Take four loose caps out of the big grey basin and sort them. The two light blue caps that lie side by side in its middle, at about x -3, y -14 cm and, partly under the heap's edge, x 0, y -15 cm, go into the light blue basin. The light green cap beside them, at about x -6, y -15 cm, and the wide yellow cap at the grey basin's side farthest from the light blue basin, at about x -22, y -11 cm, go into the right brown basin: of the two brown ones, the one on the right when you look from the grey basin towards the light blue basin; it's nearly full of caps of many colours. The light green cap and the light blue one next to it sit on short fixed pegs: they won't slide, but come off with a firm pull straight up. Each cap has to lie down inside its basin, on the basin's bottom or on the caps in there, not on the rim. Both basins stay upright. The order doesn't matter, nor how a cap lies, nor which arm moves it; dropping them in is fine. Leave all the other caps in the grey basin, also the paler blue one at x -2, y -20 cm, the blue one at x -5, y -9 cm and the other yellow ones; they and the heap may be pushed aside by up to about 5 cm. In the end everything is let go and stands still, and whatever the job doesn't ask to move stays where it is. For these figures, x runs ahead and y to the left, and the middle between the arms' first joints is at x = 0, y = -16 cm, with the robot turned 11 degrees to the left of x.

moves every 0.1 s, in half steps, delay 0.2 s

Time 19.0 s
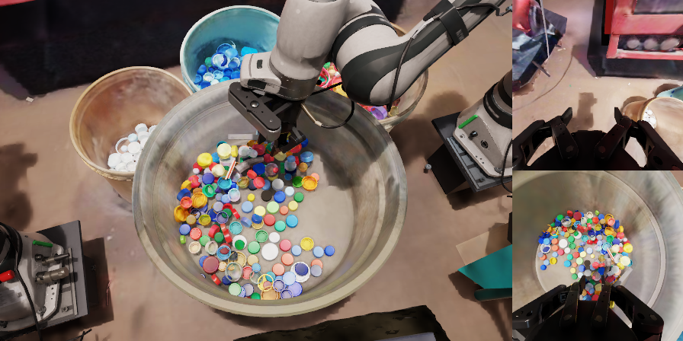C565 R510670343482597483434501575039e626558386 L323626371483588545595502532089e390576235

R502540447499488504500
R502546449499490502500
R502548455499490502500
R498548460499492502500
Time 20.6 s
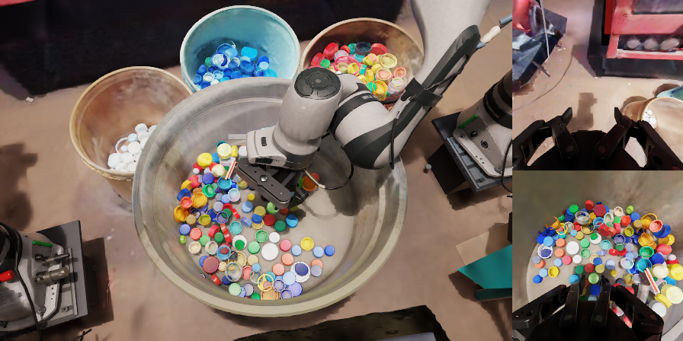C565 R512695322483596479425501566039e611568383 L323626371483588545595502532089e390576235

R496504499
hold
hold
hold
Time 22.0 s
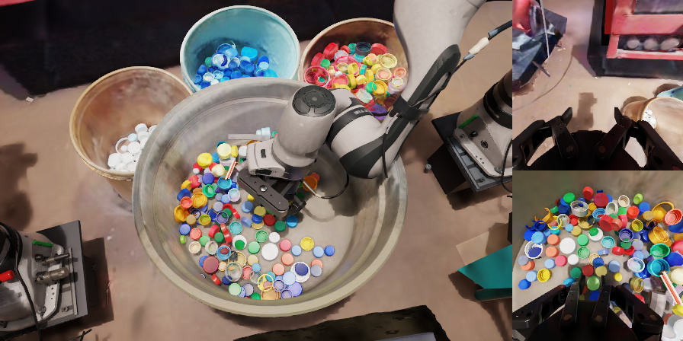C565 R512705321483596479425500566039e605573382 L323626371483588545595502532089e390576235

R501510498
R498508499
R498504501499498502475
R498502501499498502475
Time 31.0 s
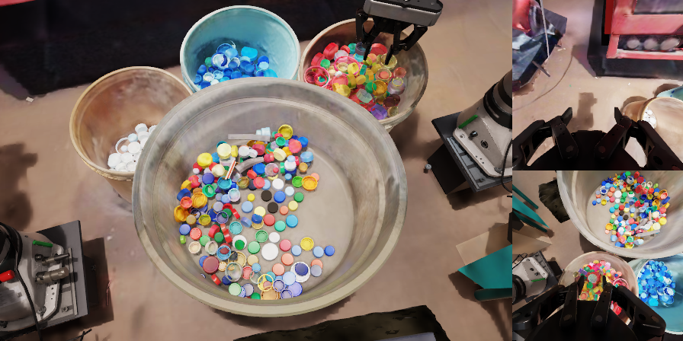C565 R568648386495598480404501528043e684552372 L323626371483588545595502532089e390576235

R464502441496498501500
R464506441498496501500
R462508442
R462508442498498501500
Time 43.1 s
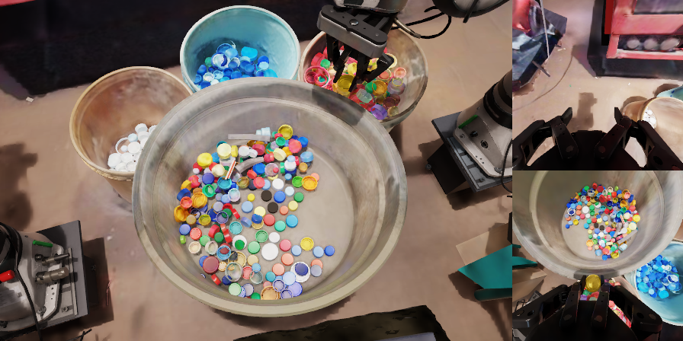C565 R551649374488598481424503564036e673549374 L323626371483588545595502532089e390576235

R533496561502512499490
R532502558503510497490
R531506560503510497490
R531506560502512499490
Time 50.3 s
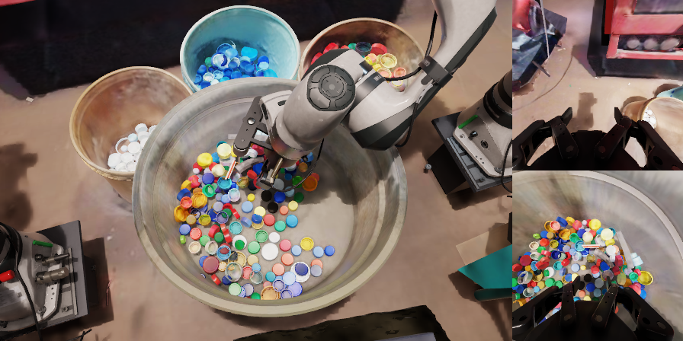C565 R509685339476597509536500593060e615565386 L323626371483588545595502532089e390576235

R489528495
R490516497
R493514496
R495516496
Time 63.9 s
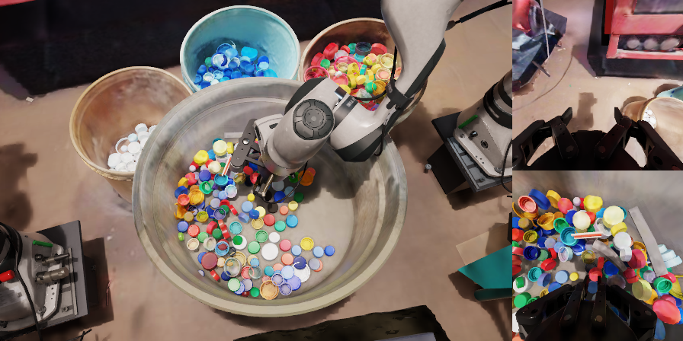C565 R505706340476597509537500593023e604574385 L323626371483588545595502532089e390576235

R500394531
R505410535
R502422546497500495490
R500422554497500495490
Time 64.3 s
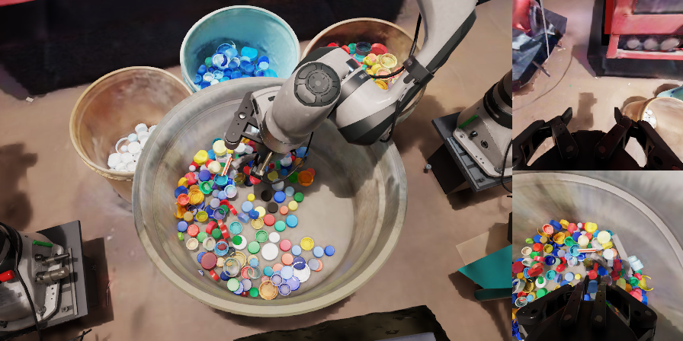C565 R504686345475596510537500593023e613566387 L323626371483588545595502532089e390576235

R499422556498498493490
R497424555497498495490
R496428559497500495490
R495432565
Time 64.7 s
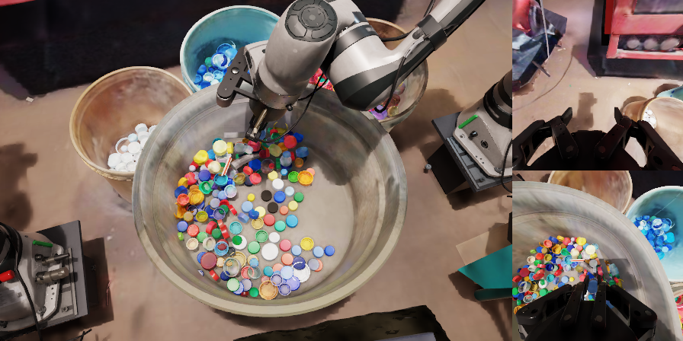C565 R502670359477597509537500593023e621561390 L323626371483588545595502532089e390576235

R494438567498498493490
R491444570498498493490
R492460566497500495490
R493472556
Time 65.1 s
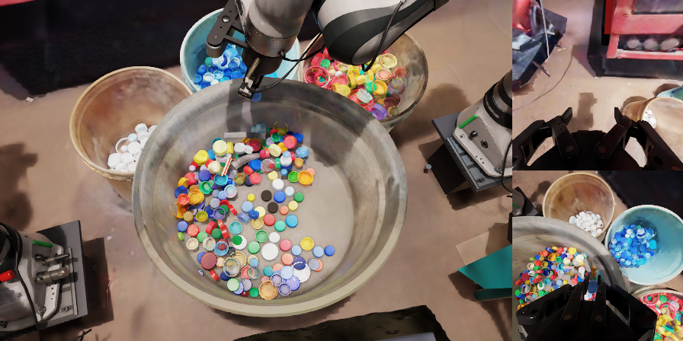C565 R499656375480598509537500593023e626558392 L323626371483588545595502532089e390576235

R498482547497498497490
R495482550
R492486558497498495490
R490494553
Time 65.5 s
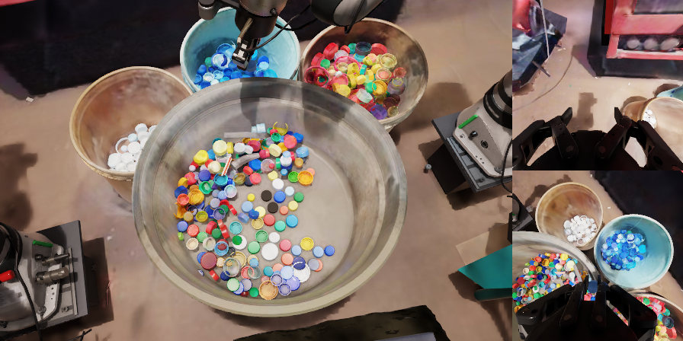C565 R497649389481598508538500593023e626558395 L323626371483588545595502532089e390576235

R490500553
R492502554497500497490
R492504554
R488512553
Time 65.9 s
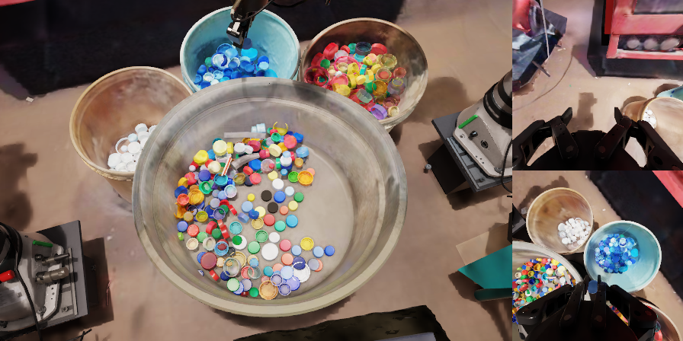C565 R494648403483598507537500593023e624560399 L323626371483588545595502532089e390576235

R490522551497498495490
R490526551
R488536542
R493546533
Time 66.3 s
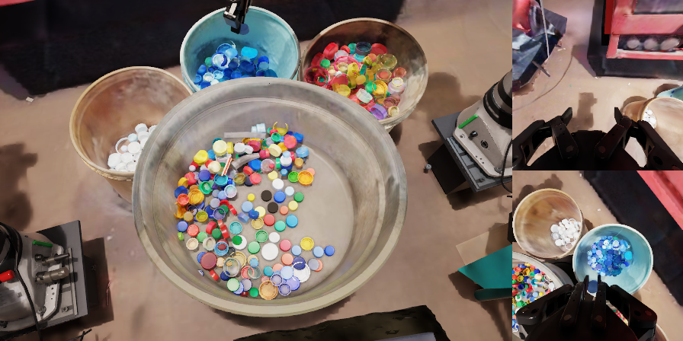C565 R492652417485599506538500593023e621564404 L323626371483588545595502532089e390576235

R495552528499498498490
R493556525
R493560519
R494562513
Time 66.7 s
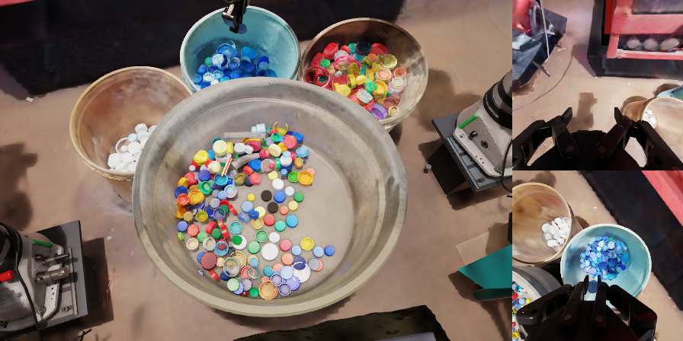C565 R491662426486599506537500593023e616568409 L323626371483588545595502532089e390576235

R498534501
R498524499
R499526498
R499538502
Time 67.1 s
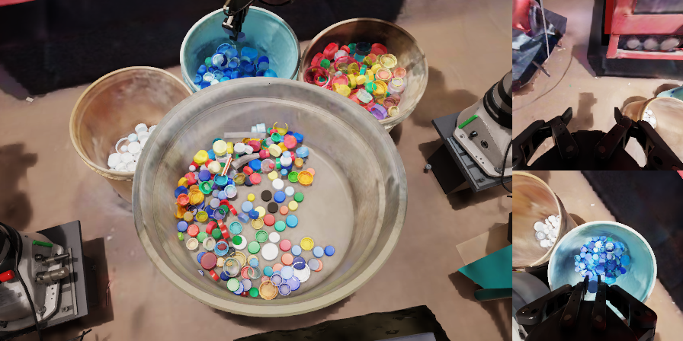C565 R490672430487599505537500593023e613572413 L323626371483588545595502532089e390576235

R496532501
R499518498
R499514496
R497516495
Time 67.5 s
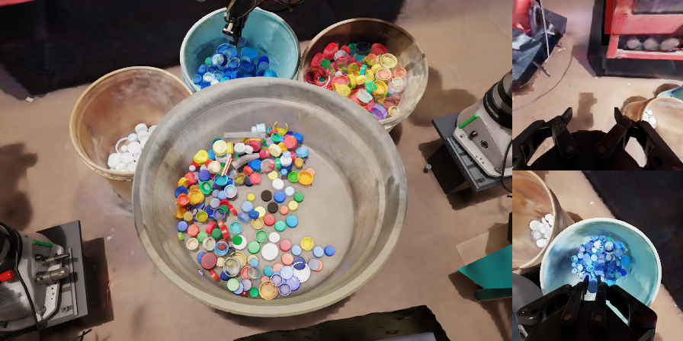C565 R490678432487599505537500593023e611575414 L323626371483588545595502532089e390576235

R498514493
R498512493498500499538
R500510492498500499538
R498512491498500499537
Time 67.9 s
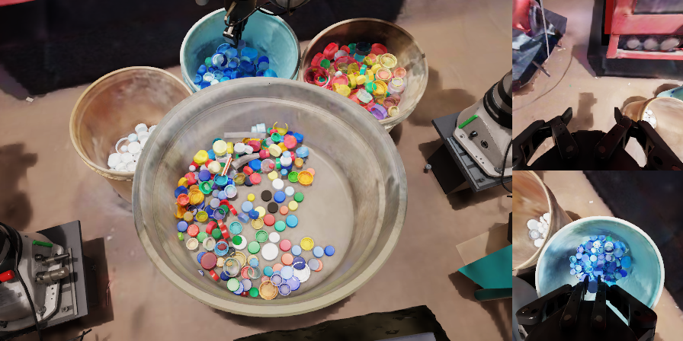C565 R489681432487599505537500593023e611576415 L323626371483588545595502532089e390576235

R499506489500500500528
R498500491500500500519
R500498492500500500510
R500498492
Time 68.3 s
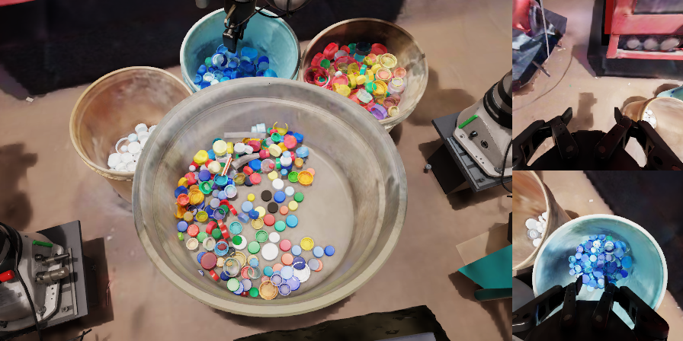C565 R489683432487599505537500593055e610577415 L323626371483588545595502532089e390576235

R501500490
R501498490
R502498494
hold
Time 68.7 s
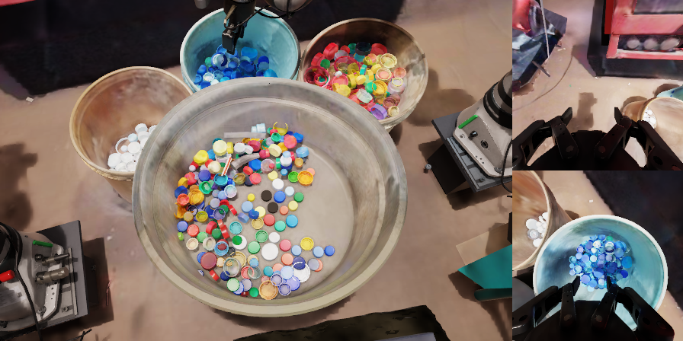C565 R489683432487599505537500593061e610577415 L323626371483588545595502532089e390576235

hold
hold
hold
hold
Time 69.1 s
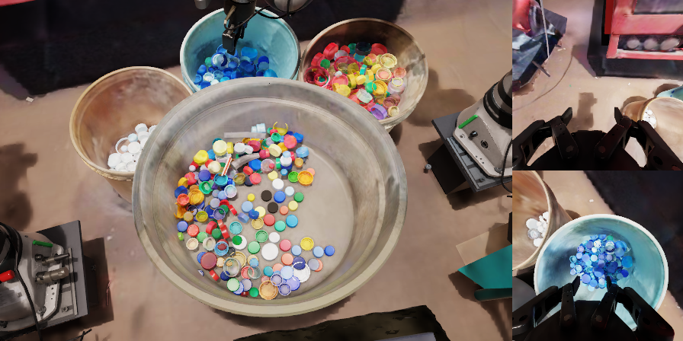C565 R489683431487599505537500593061e610576415 L323626371483588545595502532089e390576235

hold
R501458498500500500529
R500414500500500500529
R502384501501500498527
R502394499499500498518
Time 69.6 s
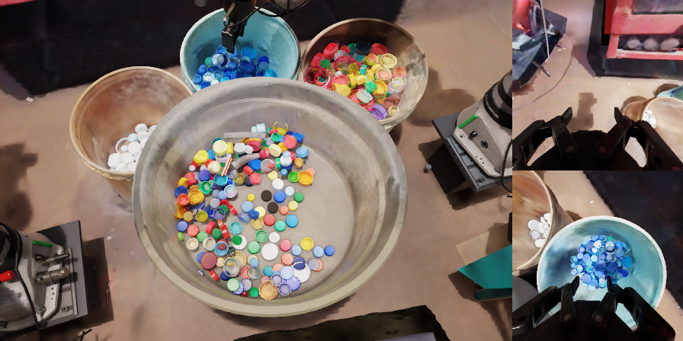C565 R489678431486599505537500593067e611575414 L323626371483588545595502532089e390576235

R498406499498500499509
R499404502
R502440501
R501486498
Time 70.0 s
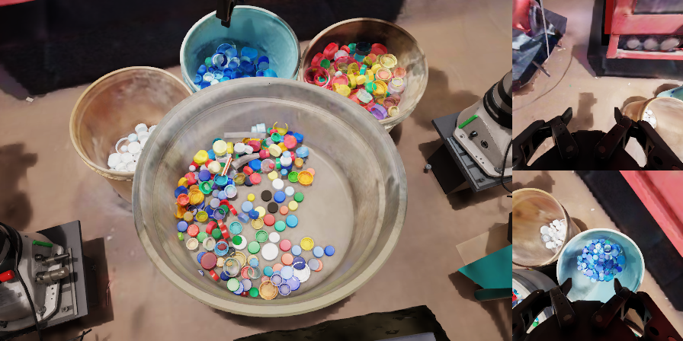C565 R489655431487599505537500593090e615570411 L323626371483588545595502532089e390576235

R496514501
R495506503
R499494502
hold
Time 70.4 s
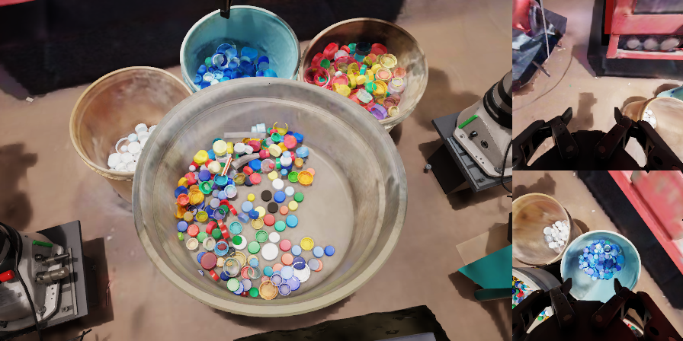C565 R489651431487599504537501593090e616569410 L323626371483588545595502532089e390576235

hold
hold
hold
hold
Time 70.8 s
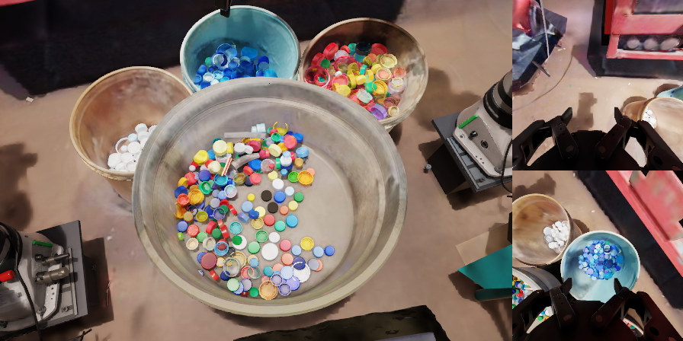C565 R489651431487599505537500593090e616569410 L323626371483588545595502532089e390576235

hold
hold
hold
hold
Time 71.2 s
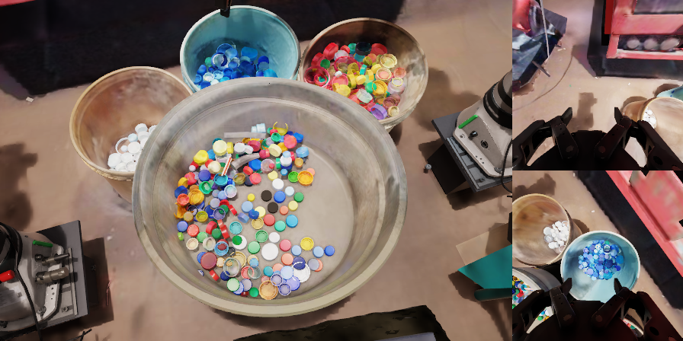C565 R489651431487599505537500593090e616569410 L323626371483588545595502532089e390576235

hold
hold
hold
hold
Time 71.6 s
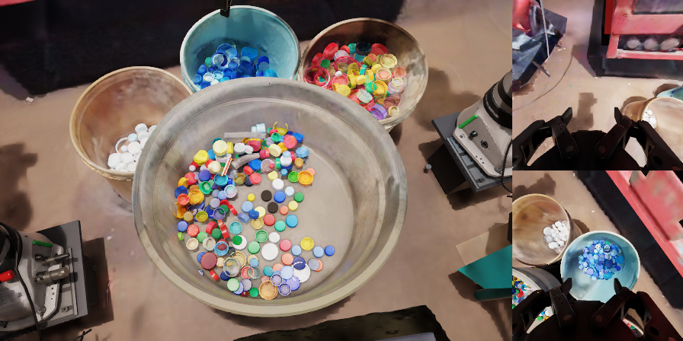C565 R489651431487599505537500593090e616569410 L323626371483588545595502532089e390576235

hold
hold
hold
hold
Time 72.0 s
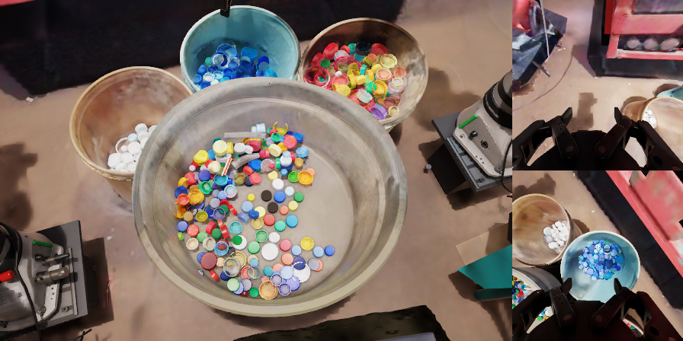C565 R489651431487599505537500593090e616569410 L323626371483588545595502532089e390576235

done
